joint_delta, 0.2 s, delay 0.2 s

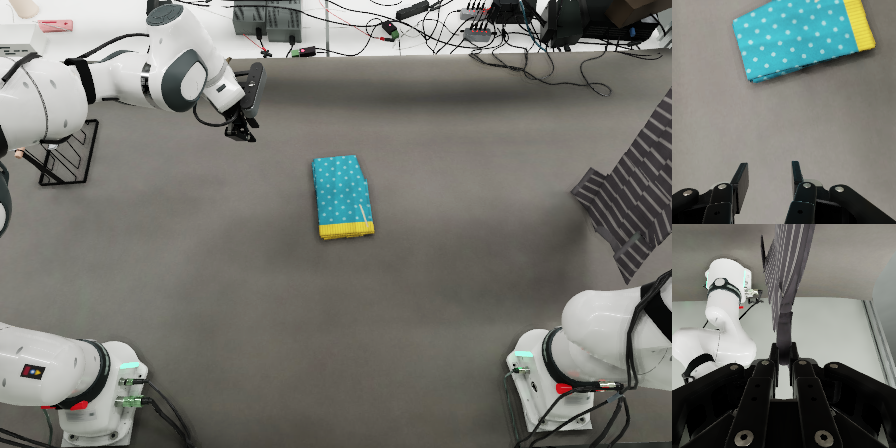R joints -26 17 11 -62 -23 39 -26, 373 -740 531, -69 -2 -72, 0 -100 3, 11. L joints -12 18 -18 -110 -10 134 78, 548 180 205, 0 -25 -97, -98 17 -4, 40. Camera -66 -7 1043, 39 -2 -92, -3 -100 1

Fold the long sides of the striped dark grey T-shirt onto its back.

R499495499492506503504489 L500500500500500500500499
